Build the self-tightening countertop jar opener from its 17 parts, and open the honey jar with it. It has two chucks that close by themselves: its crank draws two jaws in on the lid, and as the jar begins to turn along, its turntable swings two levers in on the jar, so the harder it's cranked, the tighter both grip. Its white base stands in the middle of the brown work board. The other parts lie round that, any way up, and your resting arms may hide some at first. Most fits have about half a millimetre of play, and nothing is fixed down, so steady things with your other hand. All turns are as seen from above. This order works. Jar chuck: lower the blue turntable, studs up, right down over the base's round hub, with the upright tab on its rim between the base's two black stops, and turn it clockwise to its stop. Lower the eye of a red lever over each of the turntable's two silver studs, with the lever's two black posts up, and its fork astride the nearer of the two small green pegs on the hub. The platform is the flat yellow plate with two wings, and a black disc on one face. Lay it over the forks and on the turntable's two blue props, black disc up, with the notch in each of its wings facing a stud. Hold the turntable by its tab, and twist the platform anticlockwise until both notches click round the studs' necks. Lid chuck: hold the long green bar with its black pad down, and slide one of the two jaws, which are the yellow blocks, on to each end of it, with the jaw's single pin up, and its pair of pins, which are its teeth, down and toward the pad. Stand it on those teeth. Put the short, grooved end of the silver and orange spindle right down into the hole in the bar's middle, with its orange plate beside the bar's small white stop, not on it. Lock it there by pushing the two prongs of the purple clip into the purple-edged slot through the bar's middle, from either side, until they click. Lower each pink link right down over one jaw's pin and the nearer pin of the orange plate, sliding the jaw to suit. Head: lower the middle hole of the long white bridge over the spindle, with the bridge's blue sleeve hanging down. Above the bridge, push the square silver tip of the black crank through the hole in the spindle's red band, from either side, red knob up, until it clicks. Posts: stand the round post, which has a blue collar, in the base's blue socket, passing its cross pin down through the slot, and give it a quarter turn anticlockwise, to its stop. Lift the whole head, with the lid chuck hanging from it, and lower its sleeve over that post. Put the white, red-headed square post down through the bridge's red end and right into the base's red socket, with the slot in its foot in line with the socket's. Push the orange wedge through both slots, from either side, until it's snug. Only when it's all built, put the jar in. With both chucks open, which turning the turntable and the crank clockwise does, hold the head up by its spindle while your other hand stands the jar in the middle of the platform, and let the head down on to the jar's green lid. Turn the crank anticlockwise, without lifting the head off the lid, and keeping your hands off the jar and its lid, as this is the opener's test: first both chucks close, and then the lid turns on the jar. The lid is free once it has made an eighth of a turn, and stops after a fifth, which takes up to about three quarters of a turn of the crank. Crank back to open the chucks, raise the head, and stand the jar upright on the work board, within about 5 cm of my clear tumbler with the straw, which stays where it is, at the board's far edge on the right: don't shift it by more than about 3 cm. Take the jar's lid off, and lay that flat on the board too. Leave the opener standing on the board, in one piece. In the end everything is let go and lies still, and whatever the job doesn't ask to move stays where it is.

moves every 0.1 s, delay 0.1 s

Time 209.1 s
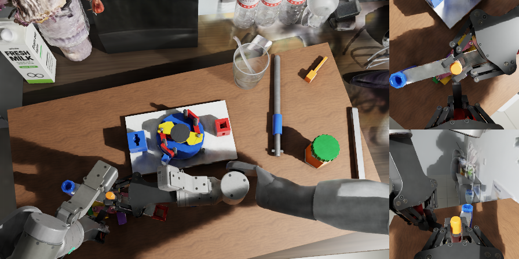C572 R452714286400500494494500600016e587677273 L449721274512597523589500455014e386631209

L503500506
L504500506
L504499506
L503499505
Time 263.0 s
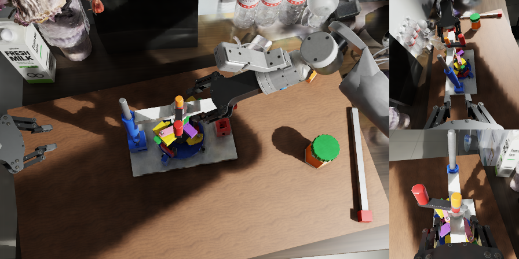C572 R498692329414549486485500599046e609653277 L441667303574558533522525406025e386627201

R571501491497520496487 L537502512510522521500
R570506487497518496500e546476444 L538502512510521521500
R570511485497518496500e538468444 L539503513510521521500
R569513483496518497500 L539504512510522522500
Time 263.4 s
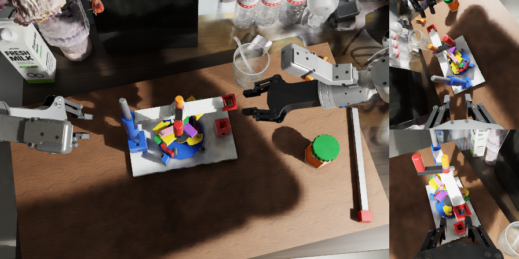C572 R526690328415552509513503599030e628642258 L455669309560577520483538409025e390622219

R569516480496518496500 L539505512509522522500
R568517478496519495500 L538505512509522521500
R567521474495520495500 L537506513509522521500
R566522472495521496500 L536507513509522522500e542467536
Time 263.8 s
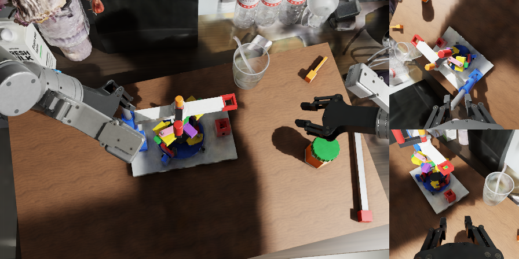C572 R553694323422555531540505592030e637622240 L470671315538591515443536426025e400614237

R564525468495522496500 L536509513510522522500e547464532
R562526465495524495500 L531509514510521523500
R556530460494526495500 L526511512509519520500
R552532457493528496500 L523511511508518518500
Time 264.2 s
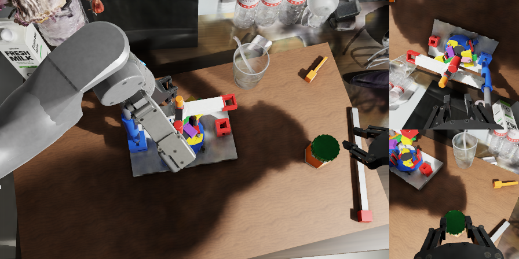C572 R578702313440560552569505573030e635603229 L484675321513597520414521453025e418603251

R541536453493530496500 L515511508506513514500e537478509
R532538451494531496500 L510509505504510511500e532476503
R513543451494531497500 L500506506504507509500
R502548454493531497500e513538526 L500506505503505506500
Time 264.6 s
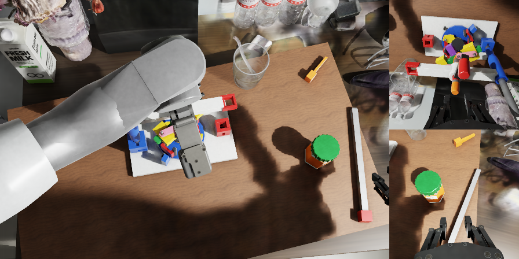C572 R596716298473567570594502534030e633599228 L490679324499597526405506471025e431596255

R490547468494525499500e514553530 L500510503501503503500
R488545479495520499500 L500514503e511495501
R490532495497511500500 L498510503e511492499
R494523505498503501500 L496502503
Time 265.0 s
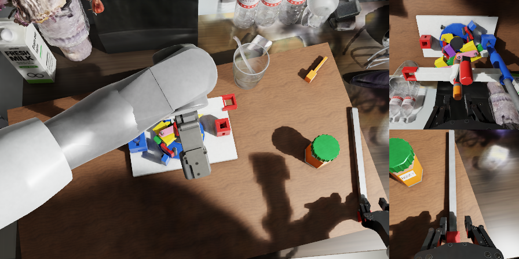C572 R595733288500571570600500500030e638618237 L490683325496596527403503475025e434595256

R502511507 L499499502
R501503503
hold
hold
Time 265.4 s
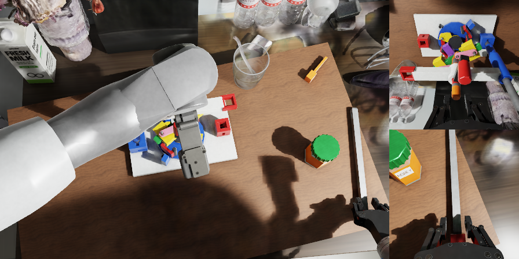C572 R594737289501572569600500498030e638623240 L490683326496596527403503475025e435594256

R502505505
R503508510
R502507510
R501506508
R501507506
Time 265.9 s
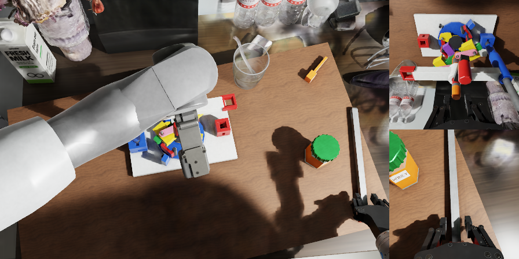C572 R595740292501572569600500498030e638625240 L490683326496596527403503475025e436594256

R501506505
R501505505
R500503503
R500503503
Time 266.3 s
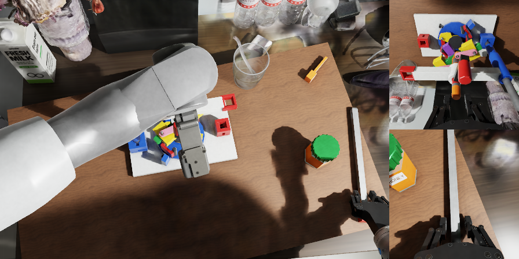C572 R595742294501572569600500498030e638627241 L490683326496596527403503475025e436594256

R500505504
R501505504
R500503502500500500476
R501503499499500499476
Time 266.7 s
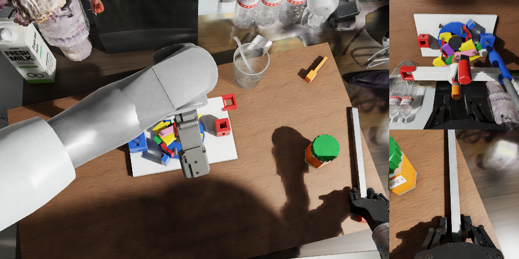C572 R595743296501572570600500498026e638628242 L490683326496596527403503474025e436594256

R501502498499500499485
R501501499500500500493
R500501499500500500493
R500501499500500500493
R500501498
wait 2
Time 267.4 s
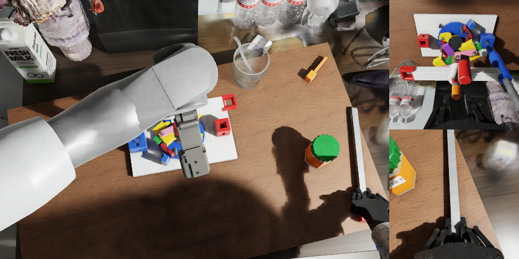C572 R595743296502572570600500498014e638629242 L490683326496596527403503474025e436594256

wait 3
L499506502500499502500
L499510505
L499509504
L499507504499500502500
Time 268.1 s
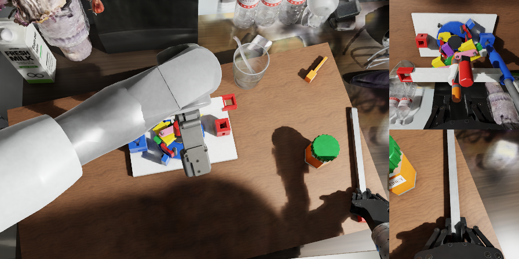C572 R595743296502572570600500498014e638629242 L489685327494596527404501474025e437595257

L500507503
L500508503499499501500
L499507503
L499507502e507500502
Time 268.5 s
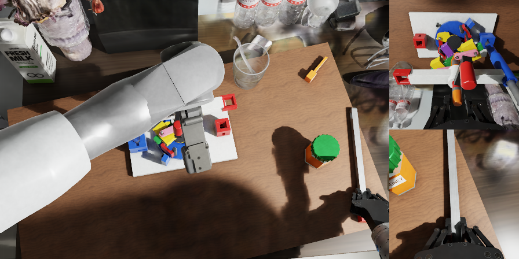C572 R595743296502572570600500498014e638629242 L489688328492596526404499473025e439596259

L499507502e506500501
L498505502
L499503501
hold
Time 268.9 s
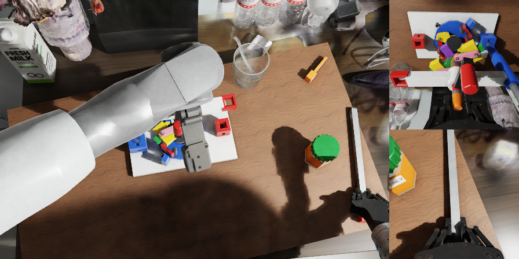C572 R595743296502572570600500498014e638629242 L489690329492596526404499473025e440596259

L500501500500500501483
L499500500500500501483
L499500500500500501490
L499500500500500500492
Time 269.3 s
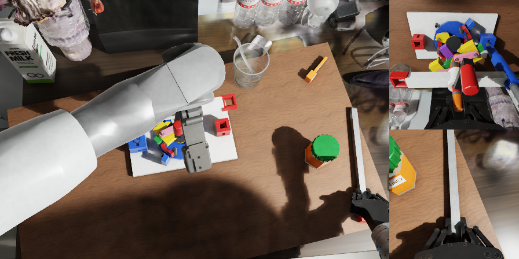C572 R595743296502572570600500498014e638629242 L489690329491596526404499473016e441596259

L499500500500500500492
L500500500500500500492
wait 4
R501492499
R501483499
R500468506500493500490
R498456515501486500490
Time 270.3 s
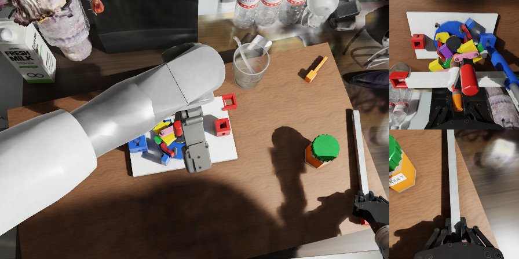C572 R595740294500573568600500500014e638624239 L489690329491596526404499473016e441596259

R500452528502478499490
R497454536502471500490
R495459540503469499490
R492466539503469498490
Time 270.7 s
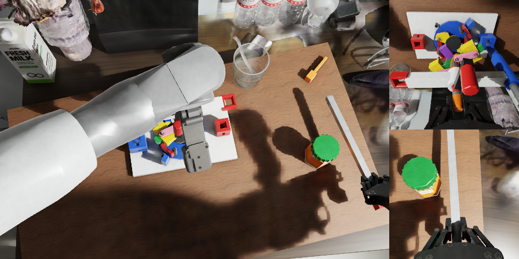C572 R592724302475574562593502536014e636607231 L489690329491596526404499473016e441596259

R484473534503468499490
R480477530503468499490
R473482523502468500490
R469485519502468500490
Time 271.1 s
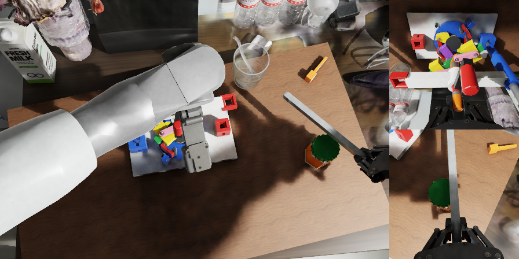C572 R583716311449575543566501575014e636608232 L489690329491596526404499473016e441596259

R470491514502469500490
R471495510502469501490
R489491501513484494490
R507483495526498489490
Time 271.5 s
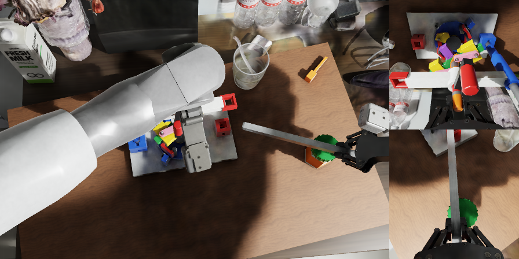C572 R573715313437575521529497596014e637617237 L489690329491596526404499473016e441596259

R518478476528501487490
R517475470528500488490
R515472471529498489490e480452473
R513471474529497490490
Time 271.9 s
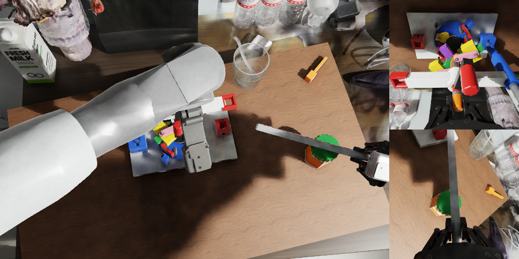C572 R580706307449568553523452584014e634599226 L489690329491596526404499473016e441596259

R510473479530496492490
R504485489517498497490
R500496497503500500490
R498496503
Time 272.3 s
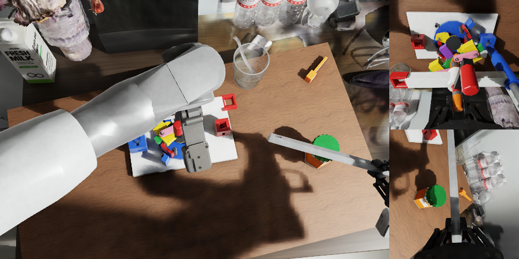C572 R584699300452553570515426566014e630591221 L489690329491596526404499473016e441596259

R498495503
R498495502
R499496502
R499497501
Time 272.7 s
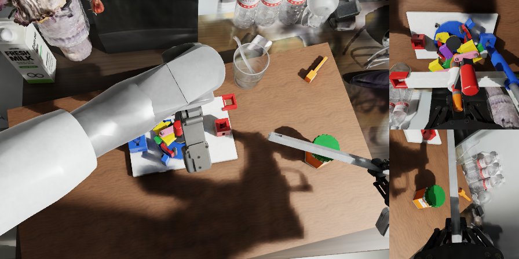C572 R584698300452553570515426566014e630591221 L489690329491596526404499473016e441596259

R499498501
hold
hold
hold
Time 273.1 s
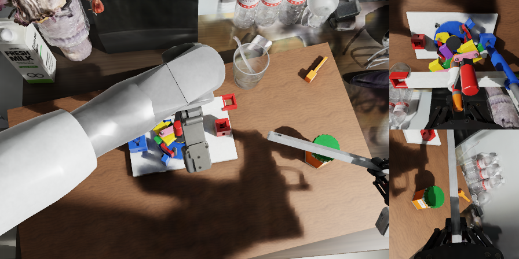C572 R583698300452552570515426565014e630591221 L489690329491596526404499473016e441596259

hold
R499499500503497499490
R498498501505495498490
R496496502507491495490
R492492505511487494490
R486483510515482492490
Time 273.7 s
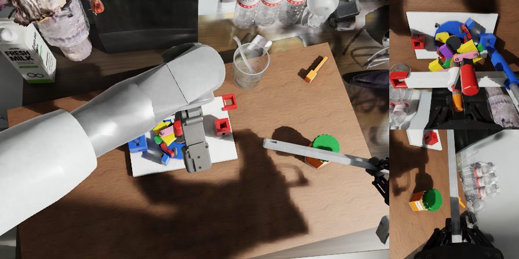C572 R581696300446548569504420559014e630592221 L489690329491596526404499473016e441596259

R481478513518479490490
R477473516519479490490
R475472517519479490490
R473469518520478490490
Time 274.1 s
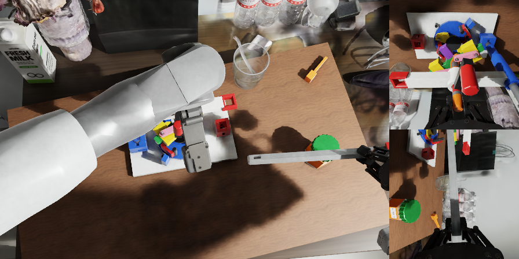C572 R573687304432540561478409535014e632594221 L489690329491596526404499473016e441596259

R472468518520478490490
R471467518520478490490
R471466519519478490490
R471466520519478490490
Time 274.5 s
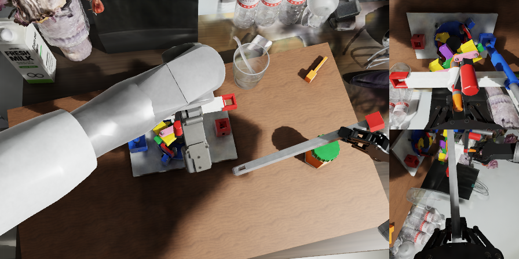C572 R560675310419535547459409499014e634599222 L489690329491596526404499473016e441596259

R470465520520478490490
R470465520520478490490e511535520
R470465520521478491490e510541527
R469463521521478492490
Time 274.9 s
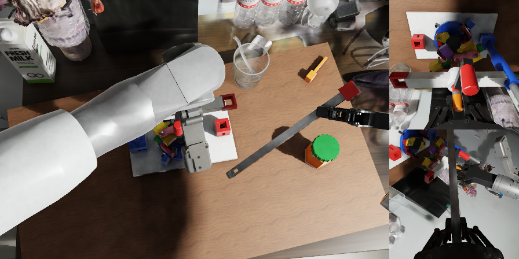C572 R548663315412538528453421460014e637611230 L489690329491596526404499473016e441596259

R469463520520478492490
R469463520520478492490
R468463520520478492490
R468463520520478493490
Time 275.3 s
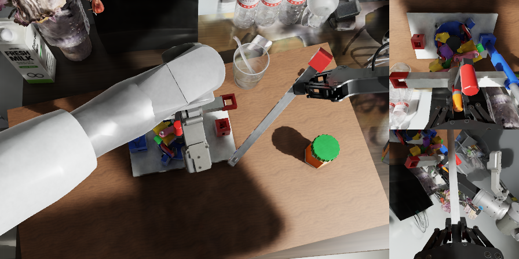C572 R536653322412547509462444427014e635629249 L489690329491596526404499473016e441596259

R468462519520478494490
R468466517519477493490
R470470515519477491490
R474477514520478490490e470460536
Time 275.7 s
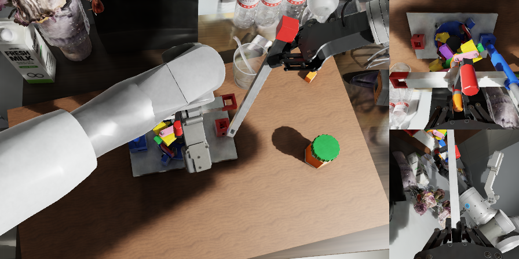C572 R524641328418556494486470406014e621635272 L489690329491596526404499473016e441596259

R477482513520478490490e477439521
R486492510517482491490
R494499509515485491490
R498509506508492494490e493469498
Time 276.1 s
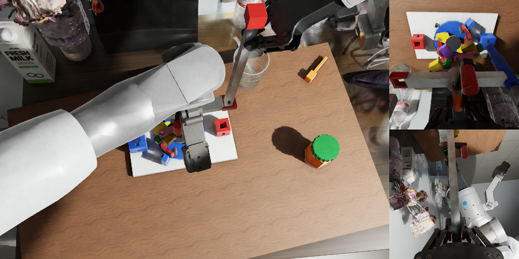C572 R516637331427567487514495401014e612617280 L489690329491596526404499473016e441596259

R501515504503499497490
R501511502
R500504500
hold
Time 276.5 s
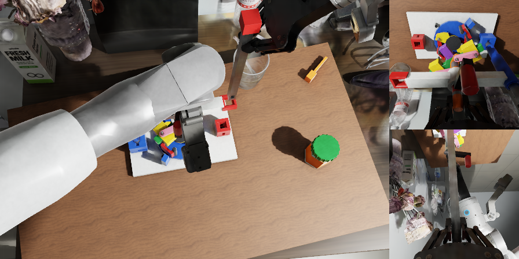C572 R516640332430570487518500402014e611611280 L489690329491596526404499473016e441596259

hold
L498497499
L496495498
L497495499
L498497500
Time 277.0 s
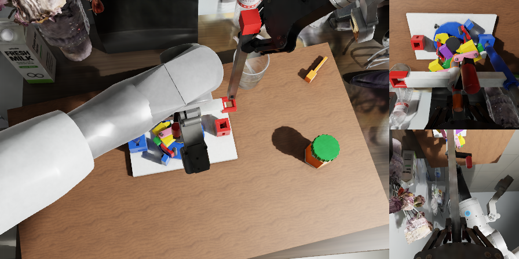C572 R516640332430570487518500402014e611611280 L488690328492596525404499473016e440596259

L499497501
L499497501
L499497501
L499497502
L499498501
hold
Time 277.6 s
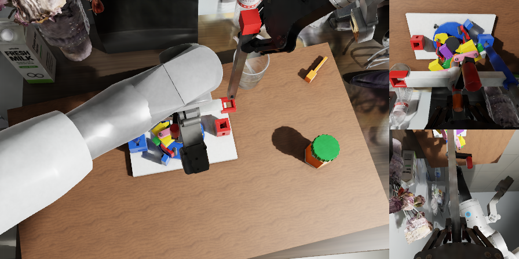C572 R516640332430570487518500402014e611611280 L488689328491596525404499473016e440596259

hold
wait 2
R500499500500504500490
R500499501500508500490
R501496500500514500490
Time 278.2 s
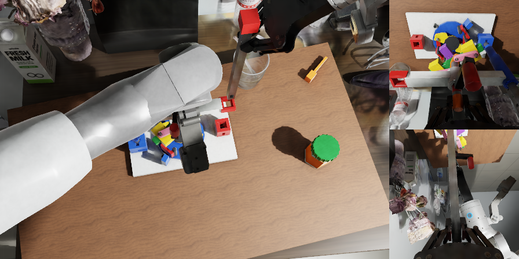C572 R516641333430571490513500401014e612612279 L488689328491596526404499473016e440596259

R500494499501518501490
R501492498502524501490
R501491498501529500490
R501491497501530500490
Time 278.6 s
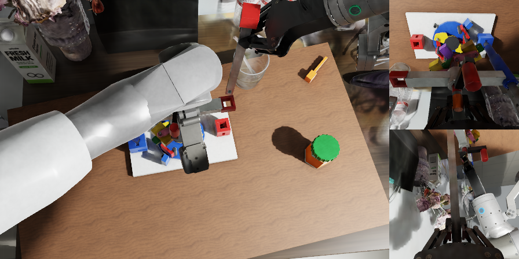C572 R516638334430570514480500402014e618614274 L488689328491596526404499473016e440596259

R500492497501529500490e507498491
R502493498501532500490e504487491
R504492499501537499490e500477493
R506493498501542499490e493472498
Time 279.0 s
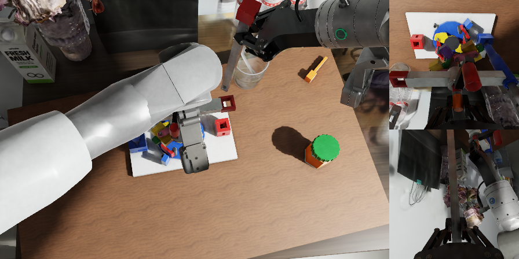C572 R515635334437568538448499414014e620614271 L488689328491596526404499473016e440596259

R508496497500546498490e485467504
R511502494498550497490e475462510
R514507492497551496490e465457515
R515514490497545496490e462459515
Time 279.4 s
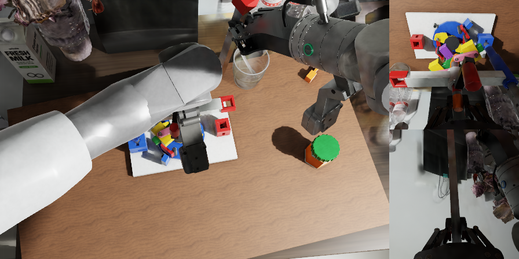C572 R514632336457565563417497445014e616605273 L488689328491596526404499473016e440596259

R510516490498535496490e463464513
R501515495500514497490
R499515500501503499490
R500511501
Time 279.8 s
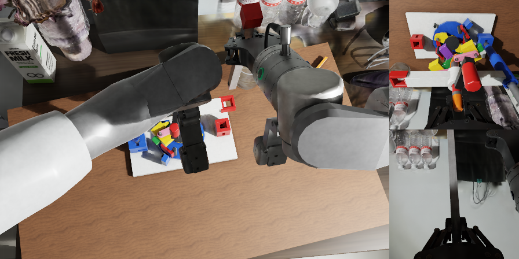C572 R517638334486568572402500482014e605595276 L488689328491596526404499473016e440596259

R499505500e499494496
Re500493496
R500497500
hold
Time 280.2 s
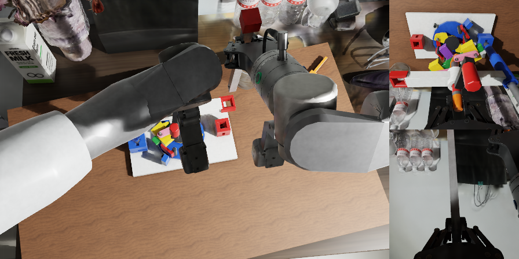C572 R517640334487568572402500482014e604594276 L488689328491596526404499473016e440596259

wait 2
L501498501
L501495501
L501496501
L501497501
L501498501
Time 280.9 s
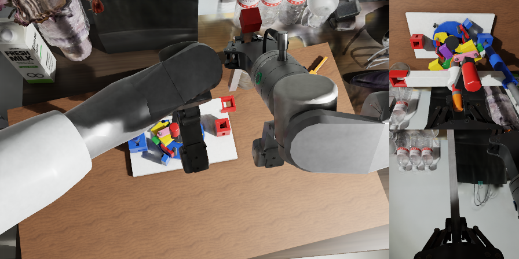C572 R517640334487568572402500482014e605594276 L488688328491596526404498473016e440595258

L501498501
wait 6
R500500500500496500490
R500500500500492500490
R502498500499486499490
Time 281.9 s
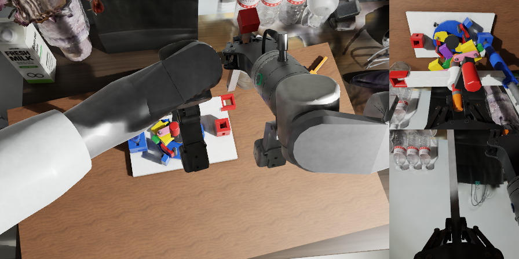C572 R516640334483567572403500477014e606594275 L488688329491596526404498473016e440595258

R501497500499481499490e523505482
R503494501499476500490e527512480
R505492501499472499490
R505492501498472499490
